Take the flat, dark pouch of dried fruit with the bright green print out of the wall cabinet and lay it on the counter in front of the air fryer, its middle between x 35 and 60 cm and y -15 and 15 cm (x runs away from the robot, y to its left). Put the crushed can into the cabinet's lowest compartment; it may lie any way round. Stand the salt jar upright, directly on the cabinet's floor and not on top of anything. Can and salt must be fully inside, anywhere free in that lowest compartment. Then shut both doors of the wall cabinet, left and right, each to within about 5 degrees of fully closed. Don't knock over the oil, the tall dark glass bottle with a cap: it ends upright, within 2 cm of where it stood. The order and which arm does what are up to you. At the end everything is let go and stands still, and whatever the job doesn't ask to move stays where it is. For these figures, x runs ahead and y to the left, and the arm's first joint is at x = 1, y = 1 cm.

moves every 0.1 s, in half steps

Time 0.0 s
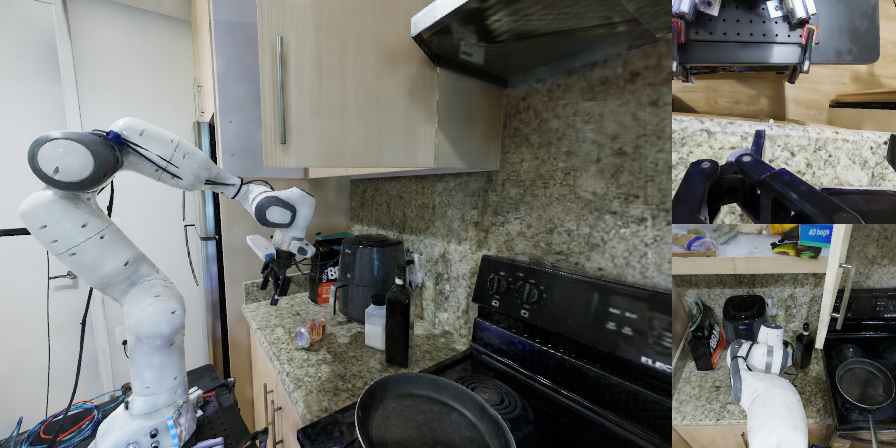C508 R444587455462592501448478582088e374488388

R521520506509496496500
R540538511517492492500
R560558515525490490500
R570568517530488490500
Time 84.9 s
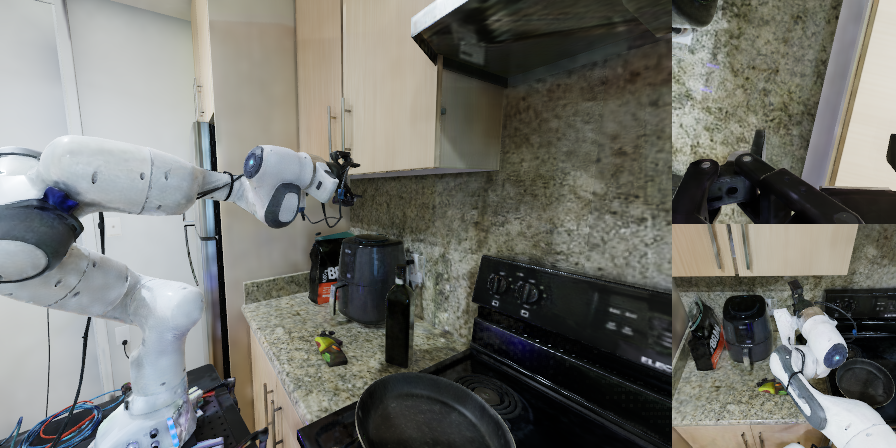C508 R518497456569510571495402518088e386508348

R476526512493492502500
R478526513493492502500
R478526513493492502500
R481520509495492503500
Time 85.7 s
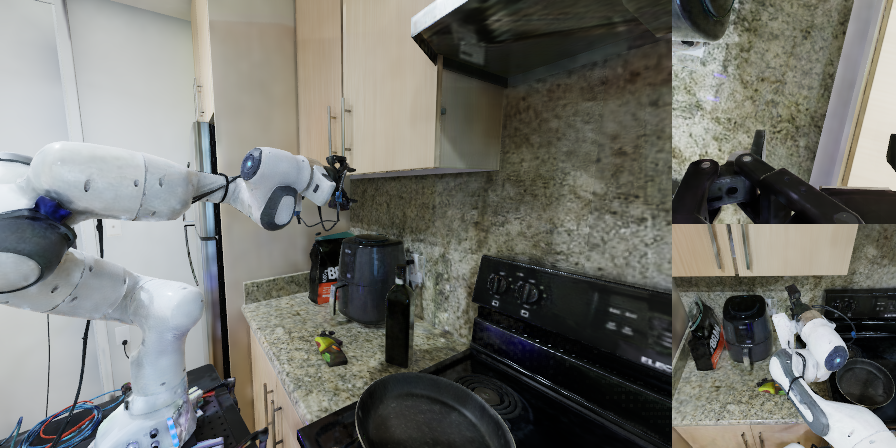C508 R515500458566513574496402521088e385510346

R503498503
R503498503
R503498503
R503498503
R506498502
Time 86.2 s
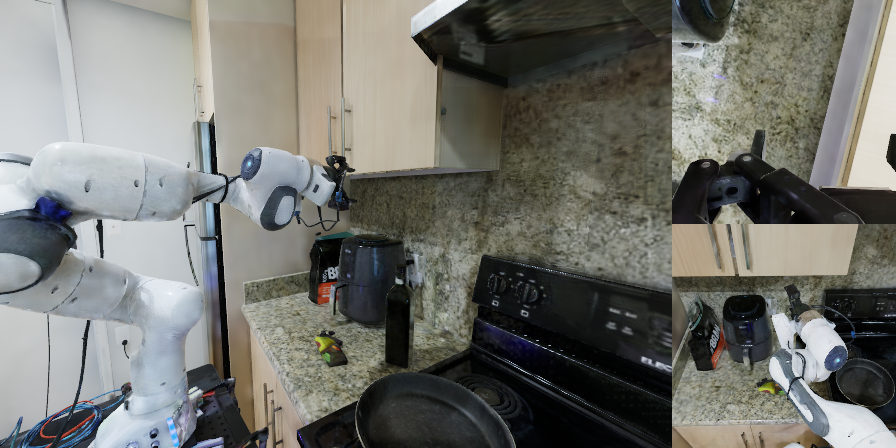C508 R515500458566513574496402521088e385510346

R506498500
R506498500
R507498498
R507498498
R504500499
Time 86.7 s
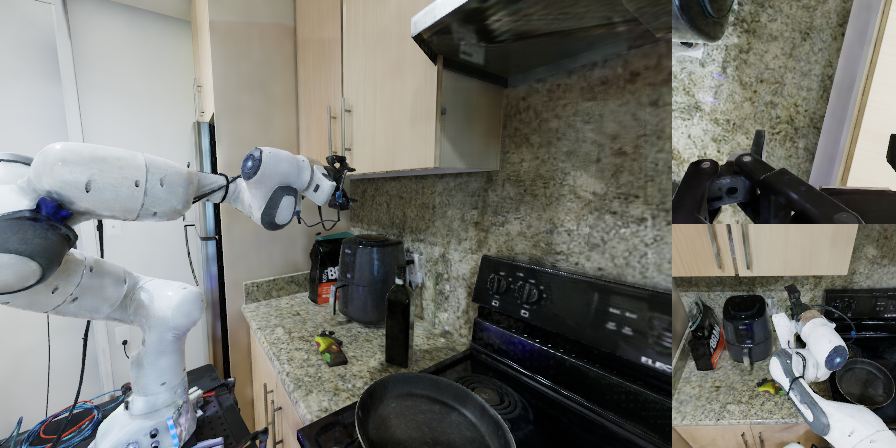C508 R515500458566513574496402521088e386510346

hold
hold
hold
hold
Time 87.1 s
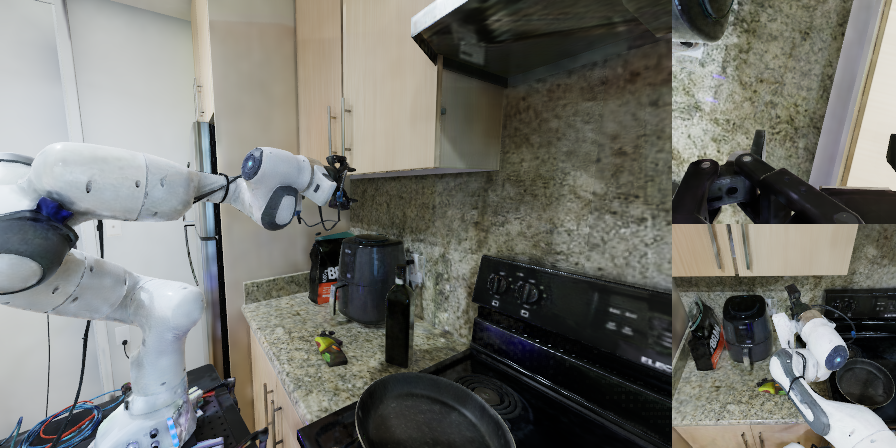C508 R515500458566513574496402521088e386510346

hold
hold
hold
hold
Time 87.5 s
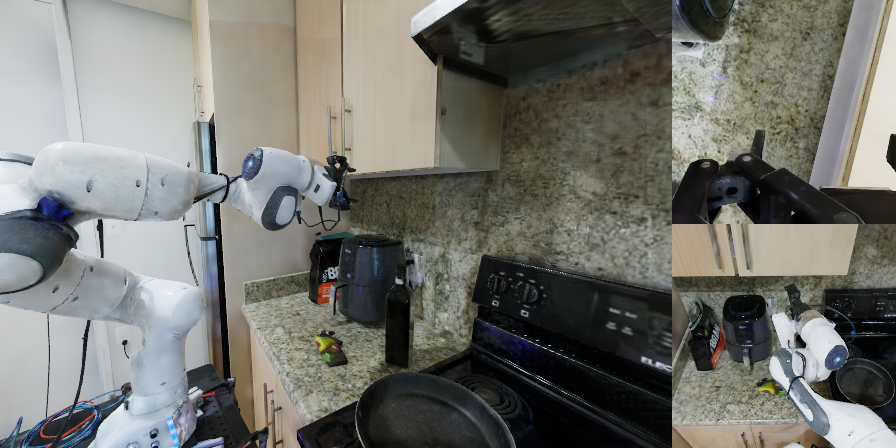C508 R515500458566513574496402521088e386510346

hold
hold
hold
hold
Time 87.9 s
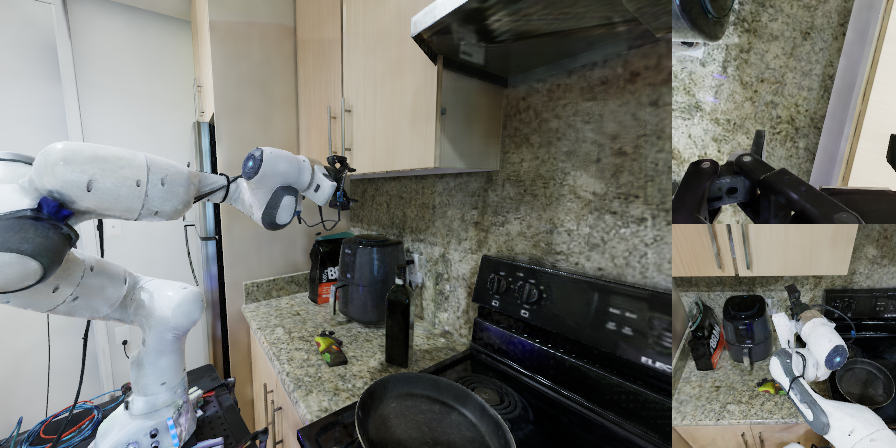C508 R515500458566513574496402521088e386510346

done
